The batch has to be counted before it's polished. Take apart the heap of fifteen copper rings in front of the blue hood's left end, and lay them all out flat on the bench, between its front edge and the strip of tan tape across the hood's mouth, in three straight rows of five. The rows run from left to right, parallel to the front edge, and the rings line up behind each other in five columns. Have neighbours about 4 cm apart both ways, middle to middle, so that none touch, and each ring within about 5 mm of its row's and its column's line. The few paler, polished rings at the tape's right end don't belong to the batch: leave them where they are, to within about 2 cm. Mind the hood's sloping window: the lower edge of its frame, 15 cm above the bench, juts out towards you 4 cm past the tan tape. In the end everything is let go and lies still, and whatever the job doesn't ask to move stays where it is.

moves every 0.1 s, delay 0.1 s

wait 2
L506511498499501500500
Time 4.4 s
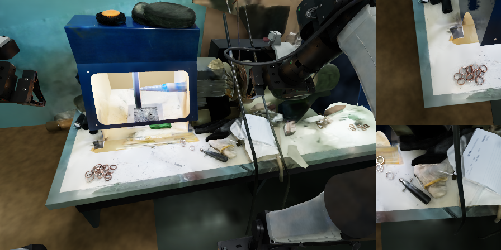C542 R555563354490588547599502517098 L413564332495588547599499513098

L512521496499502499500
L523542493500503500500
L530556491502504500500
L534566491503502500500
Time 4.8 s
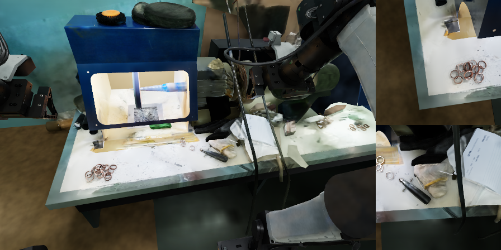C542 R555563354490588547599502517098 L418575332497588547600499509098

L532569495504500500500
L530570497504498501500
L528571497504497501500
L526569497504496501500
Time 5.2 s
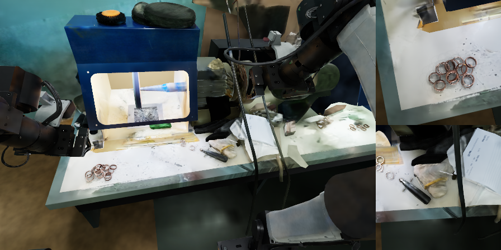C542 R555563354490588547599502517098 L430600331500585552600499502098

L524568497504495501500
L515547504507492501500
L507527511510490500500
L499509510508490500500
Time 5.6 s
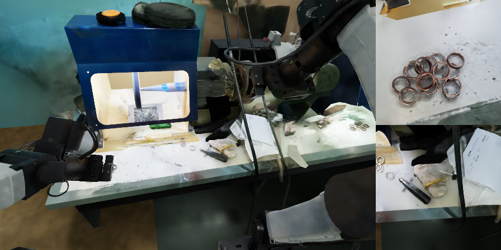C542 R555563354490588547599502517098 L439621332499581559600500502098

L497503504503493500500
L497500501501495500500
L498498502501497500500
L499498502
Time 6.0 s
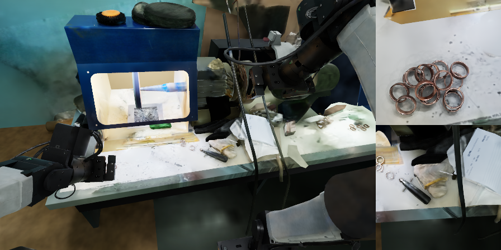C542 R555563354490588547599502517098 L439623334495579562600500508098

L500498502
L500498502
L500498502
L500498501
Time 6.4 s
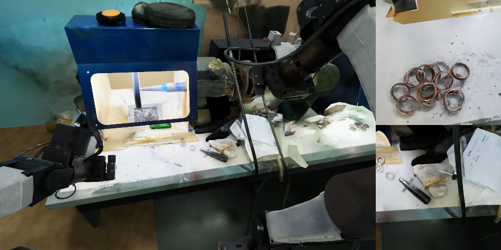C542 R555563354490588547599502517098 L439623334494578562600500510098

L500498501
L501498501
L501498501
L501498501
hold
L500498501
L496499499502502501460
L492499497503503503460
L485501492505509506460
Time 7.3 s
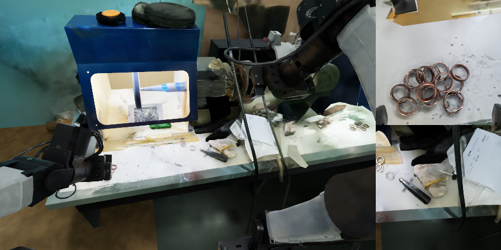C542 R555563354490588547599502517098 L439622334494577563600500509068

L478506485505514510473
L478510482505521514485
L482512483505528517500
L489522483503533517500
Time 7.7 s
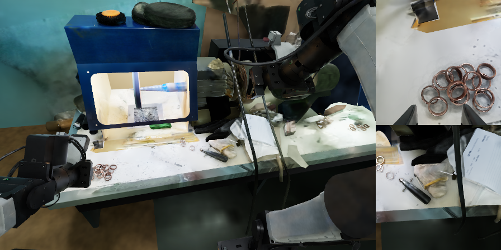C542 R555563354490588547599502517098 L430621331492571570600509503033

L497531483502536517500
L510525490503537515500
L520517496505536512500
L520508499504527508500
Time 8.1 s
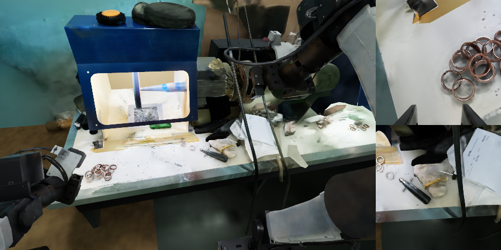C542 R555563354490588547599502517098 L426627329501565576593527475033

L515507496501518504500
L510506495500511501500
L507506495500507500500
L506507495499505499500
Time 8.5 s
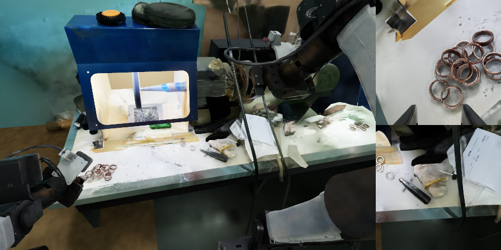C542 R555563354490588547599502517098 L428627329508564577588532464033

L505507495499504499500
L503505496
L502503498
hold
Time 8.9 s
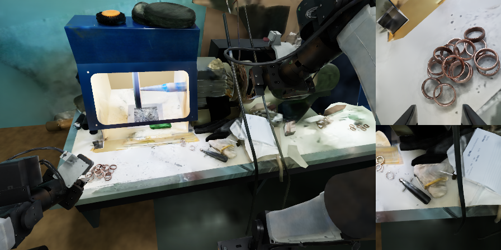C542 R555563354490588547599502517098 L429628328511564576587531461033

hold
hold
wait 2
L504505507500502500504
L509509514500505500500
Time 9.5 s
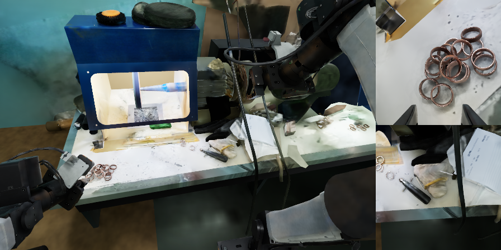C542 R555563354490588547599502517098 L430628328512563577586531461033

L510518514498505499500
L509521512497504499500
L503521506496502499500
L500520502495500498500
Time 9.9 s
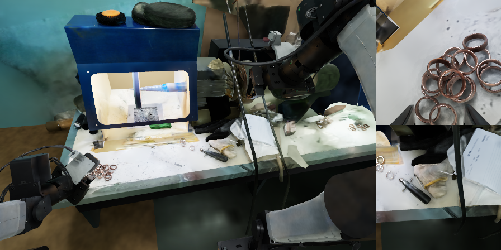C542 R555563354490588547599502517098 L431634333515564575585531457036

L497513500496498499500
L496508500497498499500
L496503501
L497501501
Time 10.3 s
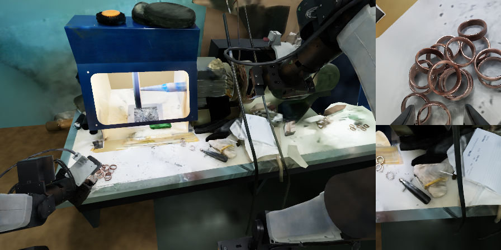C542 R555563354490588547599502517098 L431638334516566573585528456036

L497501501
L497501500
L497501500
L497501501
L498501501
L498501501
L498501501
L498501501
L498501501
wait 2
L498500501500499500477
L499500500500499500477
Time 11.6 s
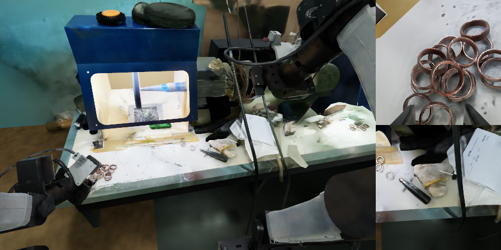C542 R555563354490588547599502517098 L431639334516567573586527456030

L500489503504500502489
L501478506508501503492
L505468507511502503492
L511461507513504503492
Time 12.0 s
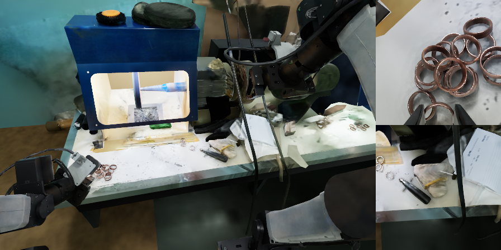C542 R555563354490588547599502517098 L430637333513566574586530458022

L531472508506509501490
L549484511500513499490
L563490521496512498490
L568489530495509498490
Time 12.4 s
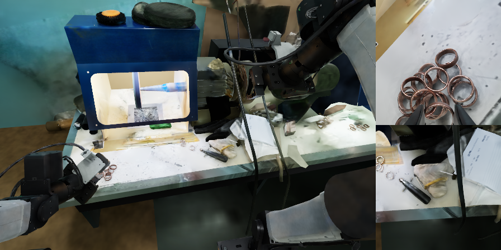C542 R555563354490588547599502517098 L441633334521566572579532448022

L568486537496504497490
L567485541498500497490
L568484542498499496490
L570485541498500496490
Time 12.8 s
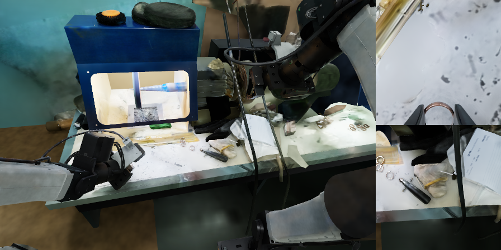C542 R555563354490588547599502517098 L464632343528573563572527436022

L571486539497501495490
L573489537497502495490
L559501528496502496490
L545512519495501497490
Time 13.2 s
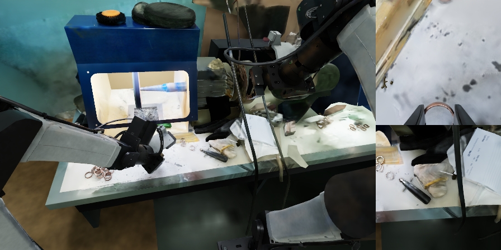C542 R555563354490588547599502517098 L486633355530577556570522432022

L525513510496500497490
L516507508499500496490
L513499506501500496490
L513497506501501496490
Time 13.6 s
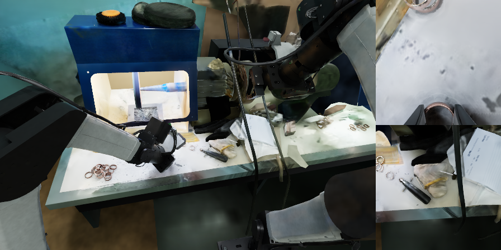C542 R555563354490588547599502517098 L492639357529581551570518431022

L511497504501501496490
L511497503501501497490
L510497502501501497490
L510497502501502497490
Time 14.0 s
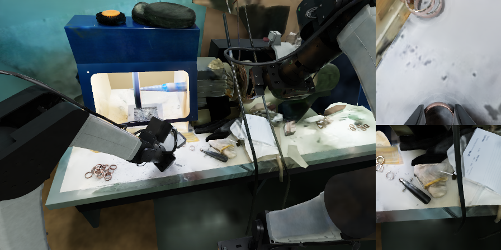C542 R555563354490588547599502517098 L492639358529580552571518432022

L510497502501502497490
L510497501501502497490
L508497501
L507497500
L507497500
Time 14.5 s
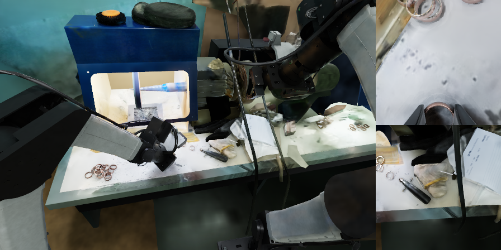C542 R555563354490588547599502517098 L493639359530580552571518432022

L505497500
L504497500
L502497500
L501497501
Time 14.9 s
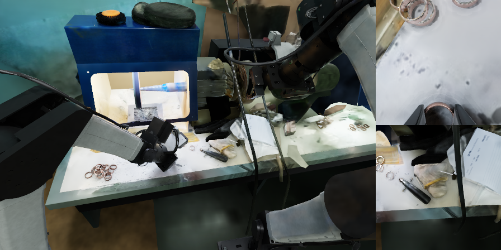C542 R555563354490588547599502517098 L494639358532580551570517431022

L500497501
L500498502
L500498502
L500498501
L499498501
L499498501
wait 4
L500493502501500499514
L500488502502500499511
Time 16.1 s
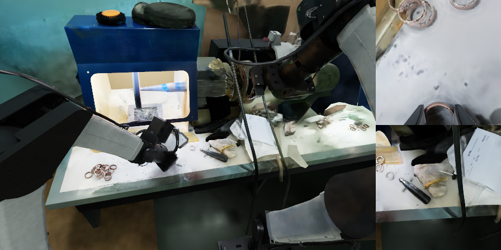C542 R555563354490588547599502517098 L494639359532579552570517431024

L501477501504499498506
L501466501506499496500
L494462496505494496500
L487467489503490497500
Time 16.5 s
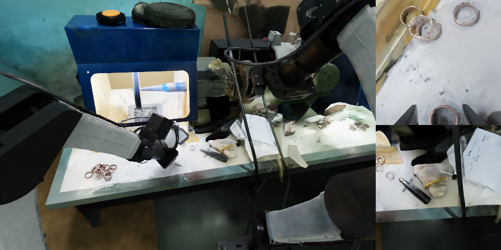C542 R555563354490588547599502517098 L495633359534576555571517432032

L474484480499482498500
L462502472496475499500
L454514470494469499500
L452514473495465498500
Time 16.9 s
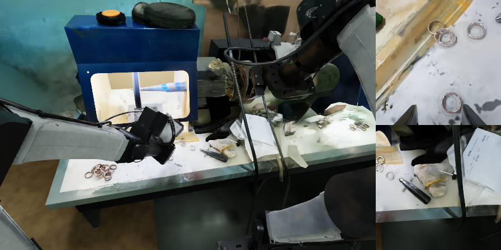C542 R555563354490588547599502517098 L490623356529573562582514444032

L451509476497462496500
L450506478499460495500
L448506478499459495500
L448507477499459495500
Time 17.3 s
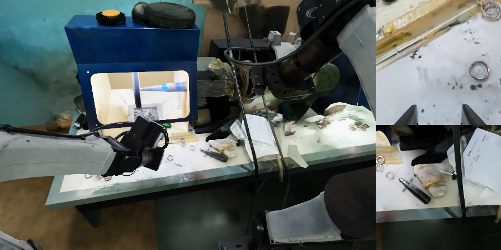C542 R555563354490588547599502517098 L478624350511574567597508475032

L446507477500459496500
L446507478501459496500
L445507477501459496500
L445507476501458495500
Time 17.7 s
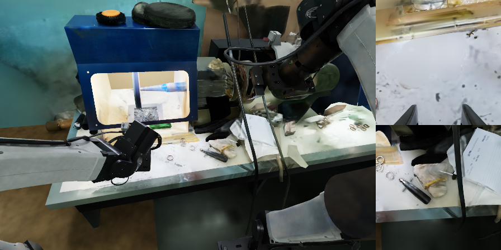C542 R555563354490588547599502517098 L465624344490575565599502513032

L446510474500460497500
L447514474500461498500
L457516478501469499500
L466517480502475500500
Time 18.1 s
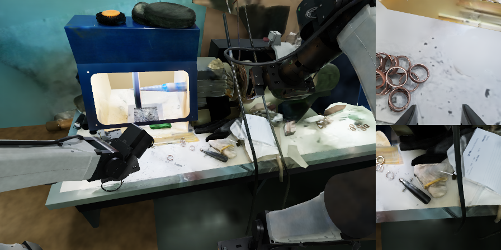C542 R555563354490588547599502517098 L453625338471577557588497548032

L474515483500484502500
L478513486498490504500
L481512488497494505500
L482512488497496506500
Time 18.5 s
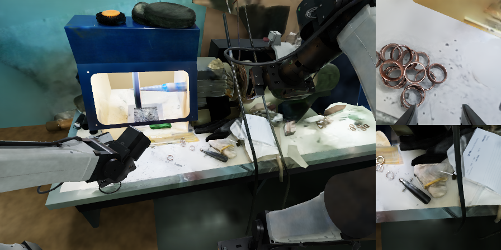C542 R555563354490588547599502517098 L449626337467577555580491560032

L483512487496497507500
L483511487496497507500
L487508491497498505500
L492505495499498503500
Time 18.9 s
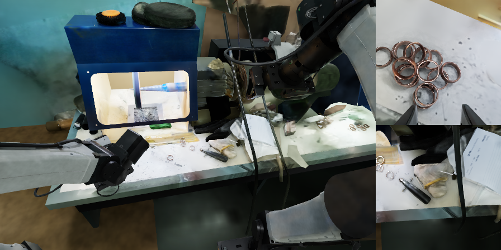C542 R555563354490588547599502517098 L447628335464577552579495562032

L496503497
L499501499
hold
hold
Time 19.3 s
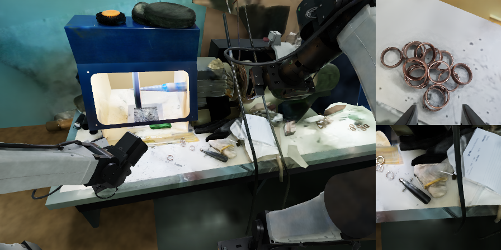C542 R555563354490588547599502517098 L445629334461576552578497563032

hold
L497505503500499500505
L494509507500497500505
L492514509499496501500
L492517508499496501500
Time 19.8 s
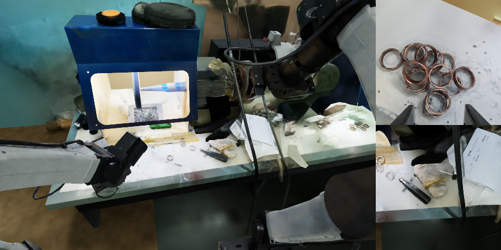C542 R555563354490588547599502517098 L444631335460576550576498565036

L496516506498497501500
L498514503498499502500
L500509503
L500505504500500500500
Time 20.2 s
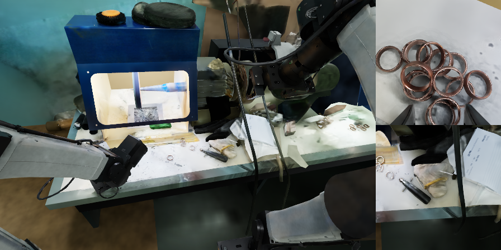C542 R555563354490588547599502517098 L442637336456577546574502567036

L500502503
L500501502
L501500503
L501500503
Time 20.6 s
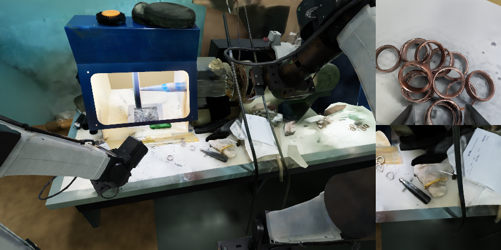C542 R555563354490588547599502517098 L442638336456577546574502567036

L501500503
L501500503
L501500502
hold
hold
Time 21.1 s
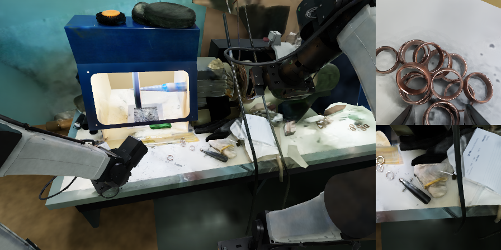C542 R555563354490588547599502517098 L442638336456577546574501567036

hold
L501499501500500500476
L501499500500500500476
L502492502502500499489
L502485503504500497492
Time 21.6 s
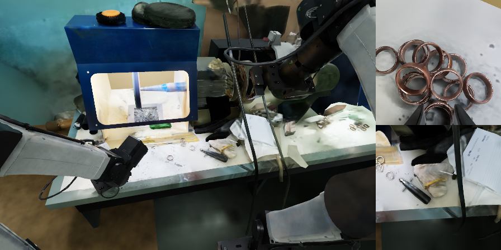C542 R555563354490588547599502517098 L442638336456577546574501568022

L505476504507501496492
L507469504509502495492
L517477503506509497490
L527487503502516499490
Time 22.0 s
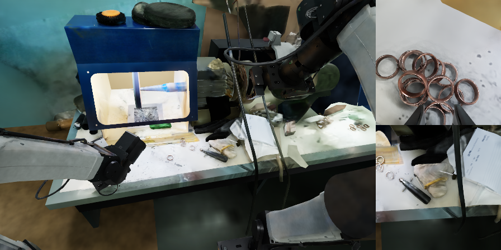C542 R555563354490588547599502517098 L443631338459575552574494567022

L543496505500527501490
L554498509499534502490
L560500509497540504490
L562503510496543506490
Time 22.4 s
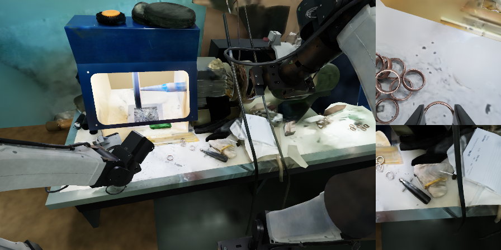C542 R555563354490588547599502517098 L455629341474573563588491547022

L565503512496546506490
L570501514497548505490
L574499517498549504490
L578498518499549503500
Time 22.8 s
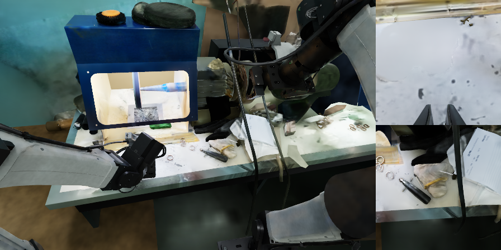C542 R555563354490588547599502517098 L472632346497575567600497507012

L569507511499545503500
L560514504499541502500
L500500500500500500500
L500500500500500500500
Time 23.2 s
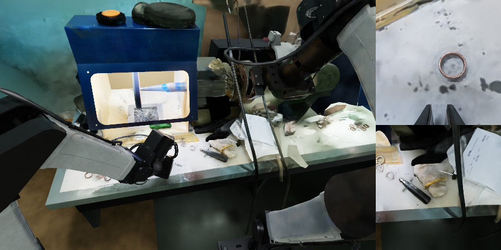C542 R555563354490588547599502517098 L488638349518577561595501470011

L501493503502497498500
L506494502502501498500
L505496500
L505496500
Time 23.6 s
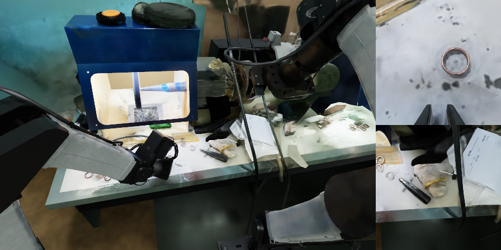C542 R555563354490588547599502517098 L487638350517577562596502472011

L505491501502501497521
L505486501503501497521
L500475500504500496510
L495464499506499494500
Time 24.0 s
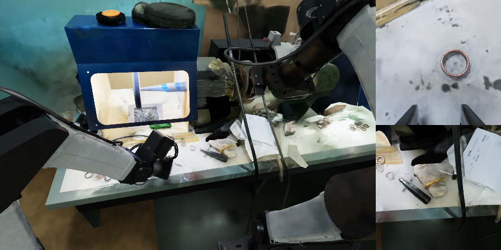C542 R555563354490588547599502517098 L487637350517576562596501472031

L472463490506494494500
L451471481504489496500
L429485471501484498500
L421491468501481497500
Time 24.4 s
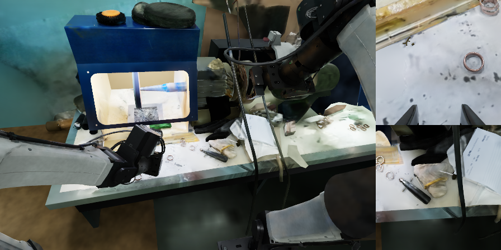C542 R555563354490588547599502517098 L477627346516572567598499478031

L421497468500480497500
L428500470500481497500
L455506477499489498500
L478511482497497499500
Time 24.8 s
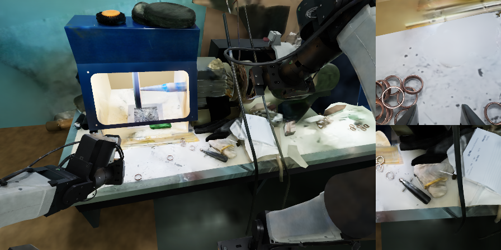C542 R555563354490588547599502517098 L450625336500571570600498502031

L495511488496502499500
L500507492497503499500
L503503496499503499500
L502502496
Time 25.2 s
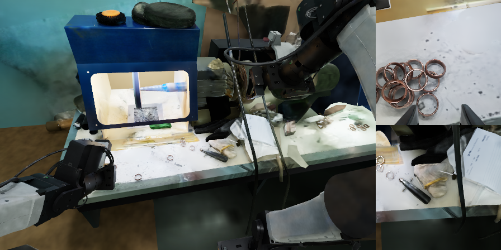C542 R555563354490588547599502517098 L446628333499573568600498504031

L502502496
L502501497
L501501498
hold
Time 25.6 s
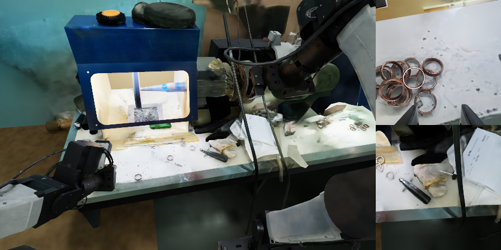C542 R555563354490588547599502517098 L446628333500573568600497502031

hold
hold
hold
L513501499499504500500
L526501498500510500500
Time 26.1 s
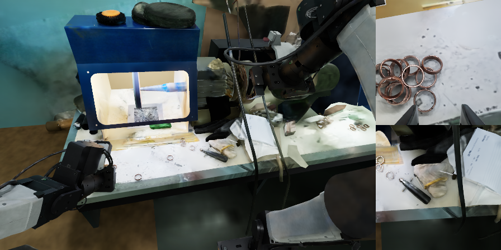C542 R555563354490588547599502517098 L447628332501573568600497502031

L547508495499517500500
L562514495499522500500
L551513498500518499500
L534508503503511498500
